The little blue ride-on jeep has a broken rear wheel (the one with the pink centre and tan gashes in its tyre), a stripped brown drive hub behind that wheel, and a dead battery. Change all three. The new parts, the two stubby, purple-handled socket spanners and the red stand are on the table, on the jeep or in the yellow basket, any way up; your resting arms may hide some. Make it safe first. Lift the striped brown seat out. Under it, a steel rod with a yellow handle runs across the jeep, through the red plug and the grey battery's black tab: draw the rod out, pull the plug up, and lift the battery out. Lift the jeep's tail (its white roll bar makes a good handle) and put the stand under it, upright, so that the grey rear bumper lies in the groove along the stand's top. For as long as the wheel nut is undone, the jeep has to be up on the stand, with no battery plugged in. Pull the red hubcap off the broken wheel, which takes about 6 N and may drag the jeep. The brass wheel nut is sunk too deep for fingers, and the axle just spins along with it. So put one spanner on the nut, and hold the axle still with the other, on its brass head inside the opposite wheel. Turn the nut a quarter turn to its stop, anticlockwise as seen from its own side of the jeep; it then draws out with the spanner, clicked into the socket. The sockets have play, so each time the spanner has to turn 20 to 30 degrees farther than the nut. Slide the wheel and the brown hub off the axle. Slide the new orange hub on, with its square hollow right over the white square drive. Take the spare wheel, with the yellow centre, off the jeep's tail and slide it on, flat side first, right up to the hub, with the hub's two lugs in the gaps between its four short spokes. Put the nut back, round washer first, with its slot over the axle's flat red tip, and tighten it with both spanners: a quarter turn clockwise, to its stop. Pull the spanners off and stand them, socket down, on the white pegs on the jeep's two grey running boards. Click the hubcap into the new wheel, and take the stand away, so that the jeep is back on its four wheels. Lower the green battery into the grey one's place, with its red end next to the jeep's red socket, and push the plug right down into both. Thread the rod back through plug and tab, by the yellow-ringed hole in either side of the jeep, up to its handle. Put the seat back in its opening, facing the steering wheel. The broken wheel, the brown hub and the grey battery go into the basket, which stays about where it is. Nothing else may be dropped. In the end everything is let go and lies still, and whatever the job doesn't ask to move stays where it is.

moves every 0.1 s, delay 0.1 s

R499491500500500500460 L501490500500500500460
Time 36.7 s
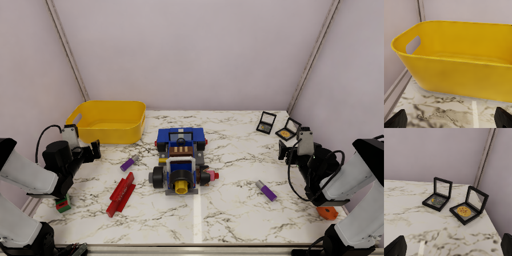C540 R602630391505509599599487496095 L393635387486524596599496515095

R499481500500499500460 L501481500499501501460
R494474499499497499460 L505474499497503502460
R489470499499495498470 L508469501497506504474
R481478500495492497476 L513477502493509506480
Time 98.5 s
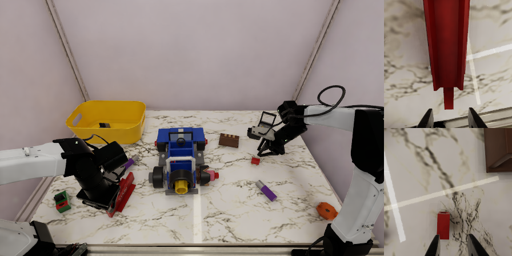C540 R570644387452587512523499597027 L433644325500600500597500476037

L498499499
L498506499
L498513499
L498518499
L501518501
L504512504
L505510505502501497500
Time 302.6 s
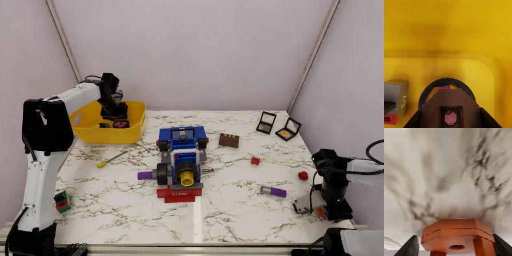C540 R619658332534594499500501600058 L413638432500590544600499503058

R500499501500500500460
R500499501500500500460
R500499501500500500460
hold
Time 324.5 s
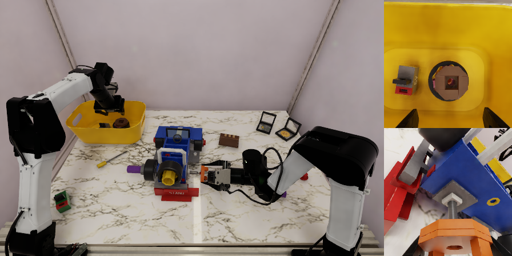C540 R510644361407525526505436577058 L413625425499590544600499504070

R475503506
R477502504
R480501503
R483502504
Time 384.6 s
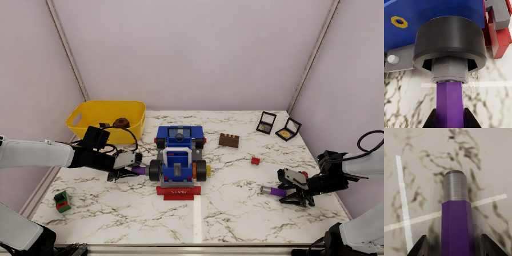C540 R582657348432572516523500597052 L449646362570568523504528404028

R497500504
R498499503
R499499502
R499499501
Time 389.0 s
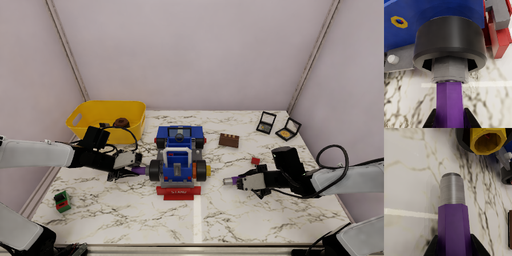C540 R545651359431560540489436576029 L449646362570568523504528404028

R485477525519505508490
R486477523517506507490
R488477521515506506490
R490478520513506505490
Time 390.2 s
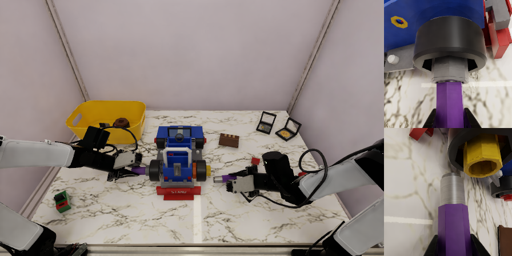C540 R537651360428553545492429570029 L449646362570568523504528404028

R497478520510505504490
R497477520510505504490
R497477520510505504490
R497477520510505505490
R497477520510505505490
R497477520510505504490
R497477520510505504490
R497477519510505504490
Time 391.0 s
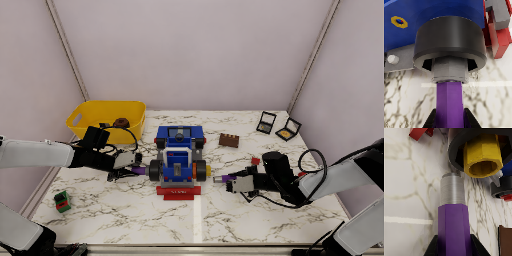C540 R537651361428553546492429570029 L449646362570568523504528404028

R497477519510505504490
R497477520510505504490
R500500500500500500490
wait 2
R500496503
R499493506504501501490
R499492506504502502490
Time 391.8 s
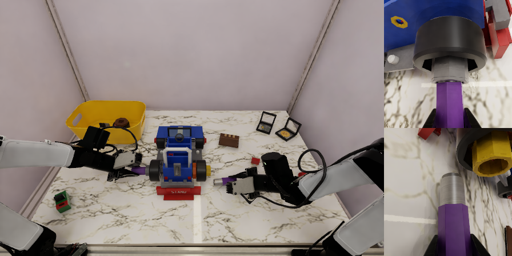C540 R537653359429555543491432573029 L449646362570568523504528404028

R499492506504501502490
R499492506504501502490
R499492506504501502490
R499492507504502501490
R499492507504502501490
R499487512507503502490
R497475521512506505490
R497469526514507506490
R497470525514507505490
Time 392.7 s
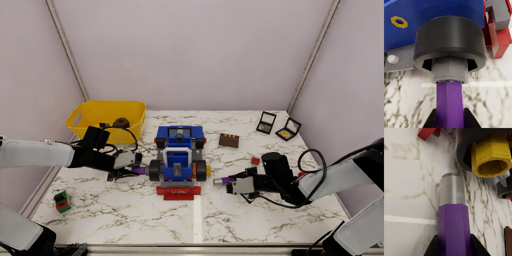C540 R537652360428554545492430571029 L449646362570568523504528404028

R497474521512506505490
R497477518510505504490
R497478517509504504490
R497480515508504504490
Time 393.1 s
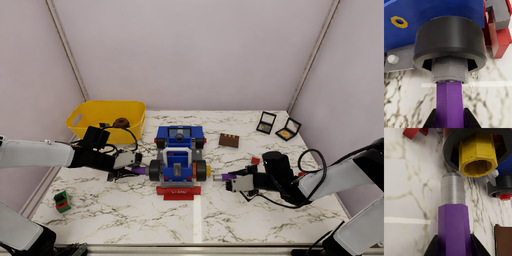C540 R537650362429552547494428569029 L449646362570568523504528404028

R497480515508504504490
R497480515508504504490
R497480515508504503490
R497481514508504503490
R498481514508503503490
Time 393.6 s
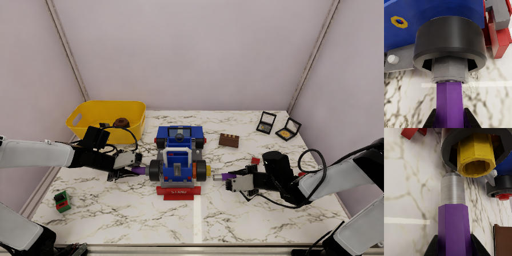C540 R537650362429551548494427569029 L449646362570568523504528404028

R498481514508503503490
R498481514507503503490
R498481514507503503490
R498481514508503503490
R498481514508503503490
R498481514507503503490
R498481514507503503490
R500500500500500500490
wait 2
R500498502
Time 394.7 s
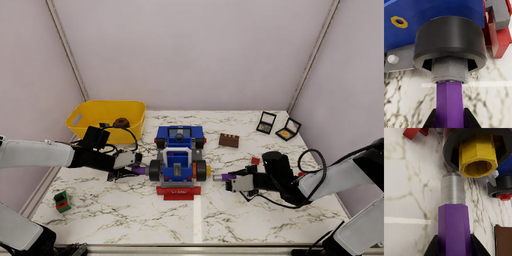C540 R537651361429552547494428569029 L449646362570568523504528404028

R500498503
R500497503
R500497503
R500497503
R500497503
R500497503
R499492507504502501490
R498482514507503503490
R498478517509504504490
R498478517509504504490
R498478517509504504490
R498479516508504503490
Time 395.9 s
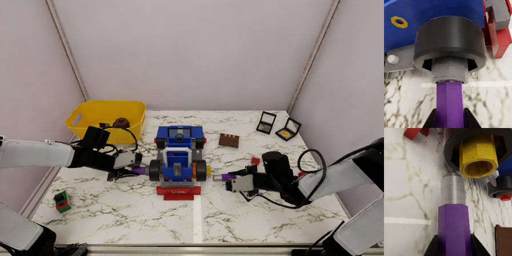C540 R537650361428551547494428569029 L449646362570568523504528404028

R498480515508504503490
R498482514507503503490
R497482513507503503490
R497482512506502503490
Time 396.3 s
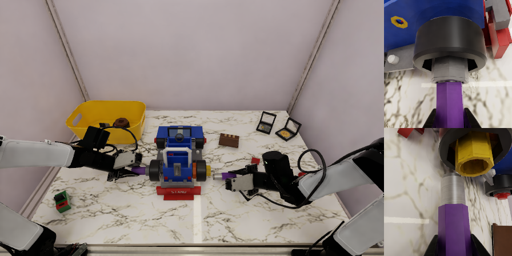C540 R537650362429550549495427568029 L449646362570568523504528404028

R497483511506502503490
R497483511506502503490
R497483511506502503490
R497483511506502503490
R497484511506502503490
R497484510505502503490
R497485510505502503490
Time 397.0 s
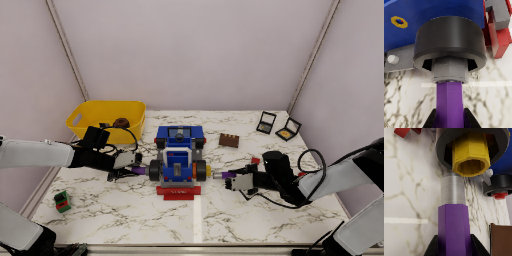C540 R537649363429550550495426567029 L449646362570568523504528404028

R498486509504502502490
R498487508504502502490
R498487508504501502490
R498487507504501502490
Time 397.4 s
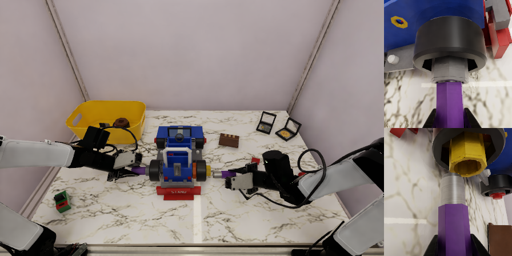C540 R537649364429549551496425566029 L449646362570568523504528404028

R498487507504501502490
R498487507504501502490
R498487507504501502490
R498487507504501502490
R498489507503501502490
R499492505
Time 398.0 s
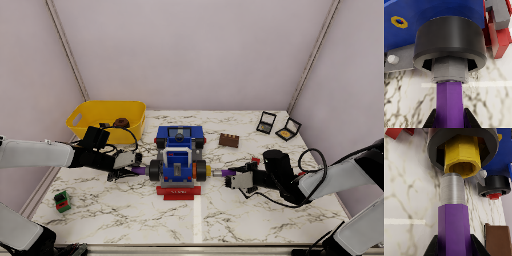C540 R536647364429547552497424565029 L449646362570568523504528404028

R500497503
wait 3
R498500501
R495499501
R493499501500501501490
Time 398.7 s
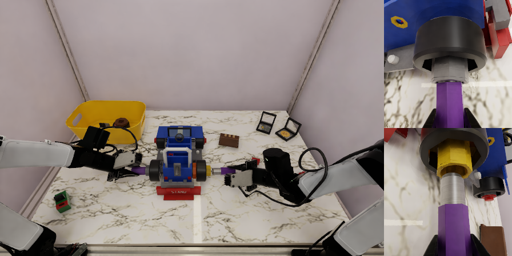C540 R536645366429546553498423564029 L449646362570568523504528404028

R492500500
R492502498
R495503499
R496504499
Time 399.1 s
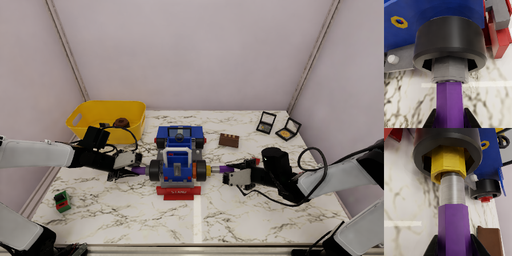C540 R534644366429545554499422563029 L449646362570568523504528404028

R497505499
R497505498
R497505498
R497505498
R497505498
R497505498
R498505498
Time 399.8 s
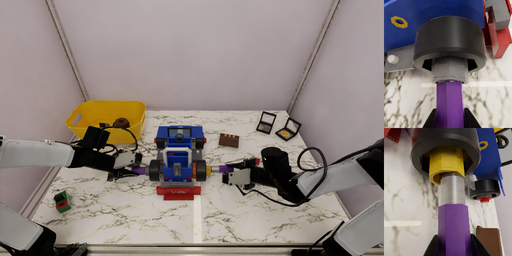C540 R534644366429545554500422563029 L449646362570568523504528404028

R498504499
R498503499
hold
hold
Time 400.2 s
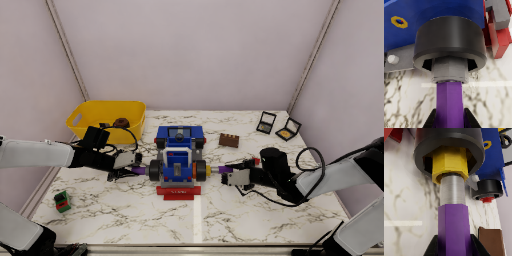C540 R533645366429545554499423564029 L449646362570568523504528404028

hold
hold
hold
hold
hold
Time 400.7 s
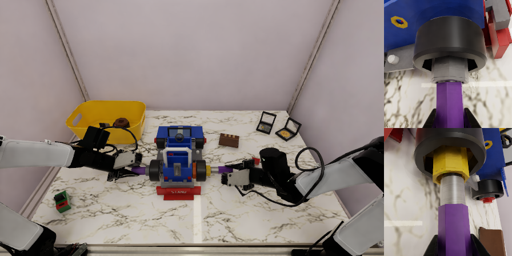C540 R533645366429545554499423564029 L449646362570568523504528404028

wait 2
R499500499499499500490
hold
R499500499
R499501498
R500502498
R500502498
R500502498
R500502498
R500502498
R500502498
R500502498
R501502498
R501502499
R501502499
R501502499
R501502499
R501502499
R501502499
R501502499
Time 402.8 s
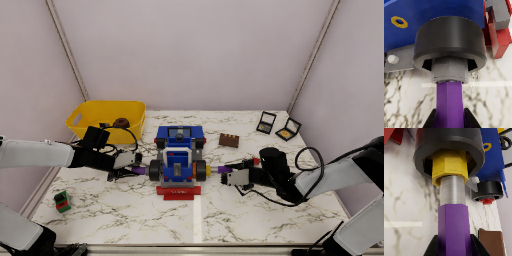C540 R533645366428545553499423564029 L449646362570568523504528404028

hold
hold
hold
hold
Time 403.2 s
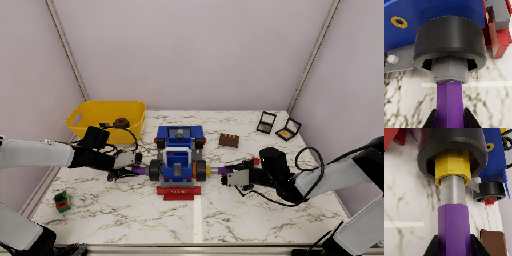C540 R533645365428546552498424565029 L449646362570568523504528404028

R498500501
R496500501
R494499501
R491499501
R490499500
R490500500
R493500501
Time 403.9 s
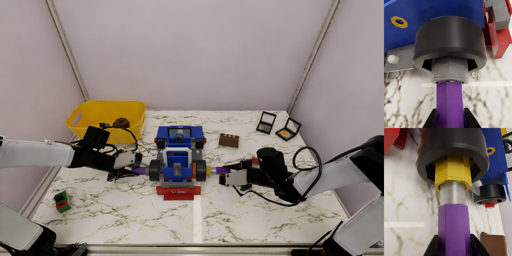C540 R531645365428546552498424565029 L449646362570568523504529404028

R493499501
R493497500
R493497500
R493496500
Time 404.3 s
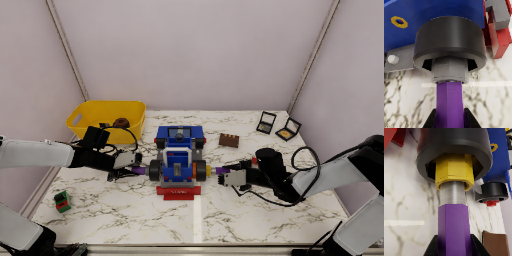C540 R531646366429547553498424565029 L449646362570568523504529404028

R493496500
R493496500
R493496499
R493496499
R493496499
R493496499
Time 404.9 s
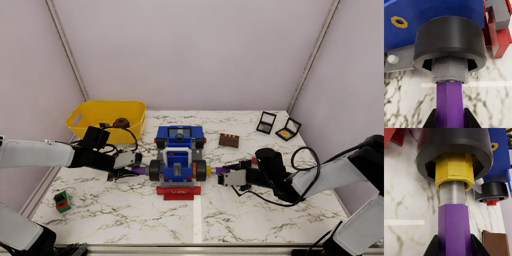C540 R531646366430547553499424565029 L449646362570568523504529404028

R493496499
R493496499
R493496499
R493496499
R493496499
R493496499
R493496499
R493496499
R493496499
R493496499
R497496499
R500496499
R502496499
R505496499
R507496499
R507496499
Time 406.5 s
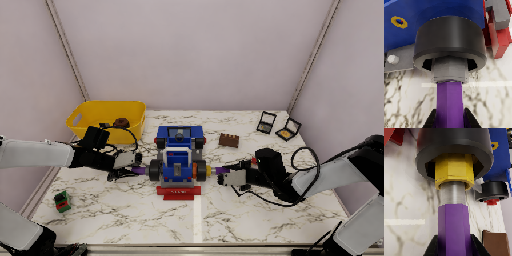C540 R531646366430547553499424566029 L449646362570568523504529404028

R508496498
R508496498
R508497498
R507497498
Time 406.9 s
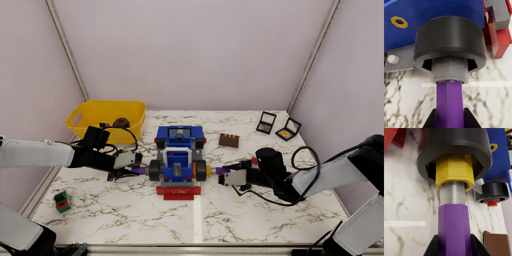C540 R531646365429547552499425566029 L449646362570568523504529404028

R507497498
R507497498
R508497498
R508497499
R507498498
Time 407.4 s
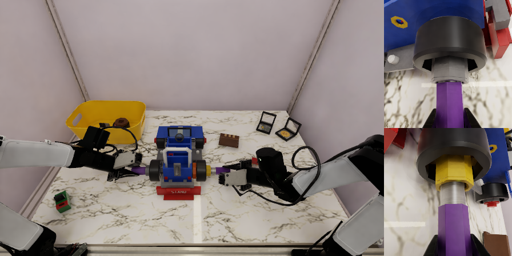C540 R531645365428547552499425566029 L449646362570568523504529404028

R507500498
R507500498
R507500498
R507500498
R507500498
R507500498
R507501498
R506502499
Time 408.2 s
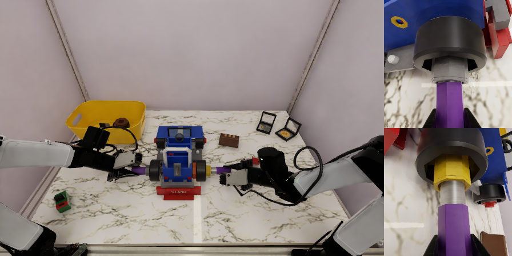C540 R532645365428546552498424565030 L449646362570568523504529404028

R503501500
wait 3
R502500501500502500490
R502500502
R502500502
R502500502
R502500502
R502500502
R502500502
R502500502
R502501502
R501501501
R501501501
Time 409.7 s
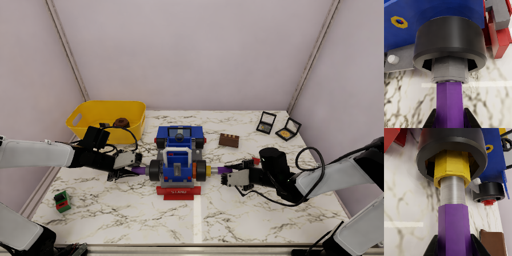C540 R533645365428546553498423564030 L449646362570568523504529404028

hold
hold
hold
hold
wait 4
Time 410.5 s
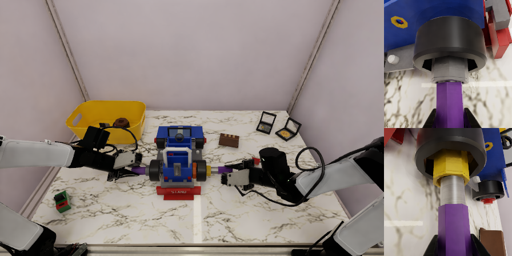C540 R533645366429546553499423564030 L449646362570568523504529404028

hold
hold
R499501500
R499501499500499500490
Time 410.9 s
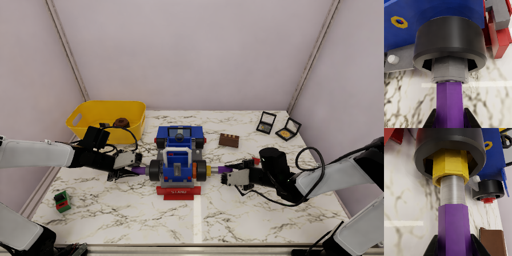C540 R533645365429546553499424565030 L449646362570568523504529404028

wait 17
R497501500
R495501500
R493500501
R492499501
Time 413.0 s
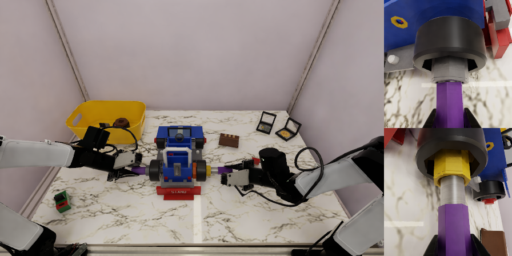C540 R533646365428546552499424565030 L449646362570568523504529404028

R490498502
R490497503
R490497503
R491496503
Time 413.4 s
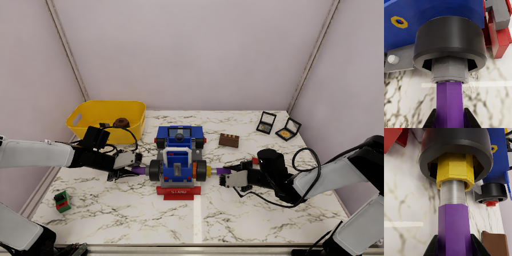C540 R531646365428546552498423564030 L449646362570568523504529404028

R493496503
R493496503
R493496503
R493496503
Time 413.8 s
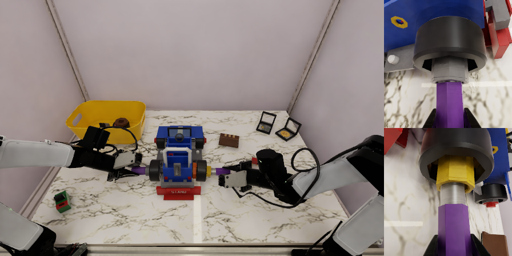C540 R531646365429546553498423564030 L449646362570568523504529404028

R493496503
R493496503
R494496502
R494495502
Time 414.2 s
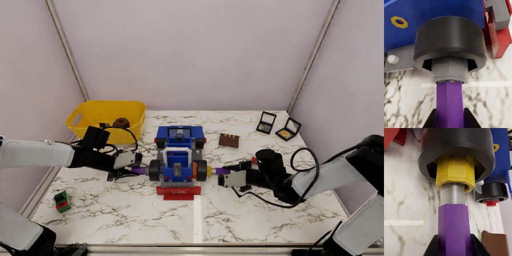C540 R531646365430547554498423564030 L449646362570568523504529404028

R494494501
R494494501
R494494501
R494494500
R494494501
R494494501
R494494501
R494494501
R494494501
R494494500
R496494501506499502490
R499494501512499502490
R501494501517499501490
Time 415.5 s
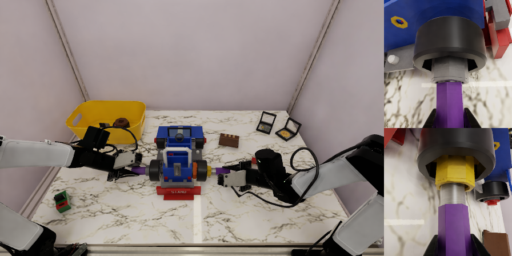C540 R531647366430546554499423564030 L449646363570568523504529404028

R503493501521499501490
R505492500522500500490
R507493500521500500490
R508493500519500500490
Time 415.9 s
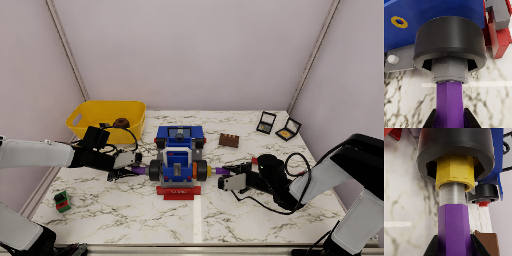C540 R531646366429536560500414552030 L449646363570568523504529404028

R509493499517500500490
R510493499515501500490
R510493499513501499490
R510494500510502499490
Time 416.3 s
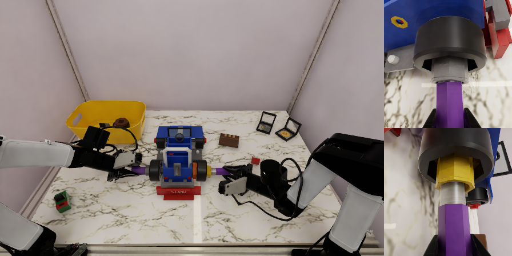C540 R531646365427529562500409541030 L449646363570568523504529404028

R510495500508502499490
R510497500506502499490
R510500499504503498490
R510500499503503498490
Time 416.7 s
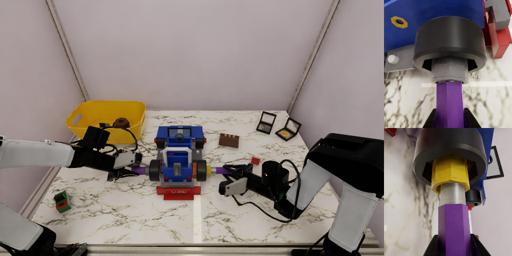C540 R531644366427525563500407537030 L449646363570568523504529404028

R510500499503503498490
R510501499503502498490
R510501499503502498490
R510501499502502498490
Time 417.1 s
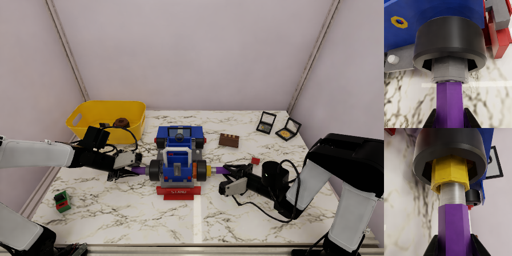C540 R531644366427525563500407536030 L449646363570568523504529404028

R510501499502503498490
R511501499502503498490
R510501499502503498490
R510501499502502498490
R510501499502503498490
R510501499502503498490
R510501499502503498490
R510501499502502498490
R510501498502502498490
R509500499502502499490
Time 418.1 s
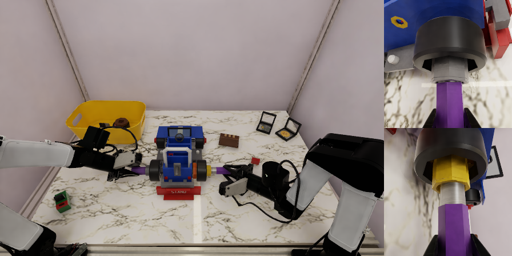C540 R532645365427525564499407536030 L449646363570568523504529404028

R508499500502502499490
R507499501
R507500501
R508500501
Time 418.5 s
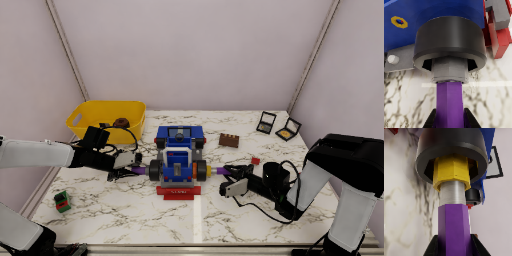C540 R532645365427525564499407536030 L449646363570568523504529404028

R508500501
R507500500
R507500500
R508500501
R507500501
R507500500
R507500500
R507500500
R507500500
R507500500
R507500500
R507500500
R507500500
R507500500
R507499501
R505498502
R503498501
R502498500
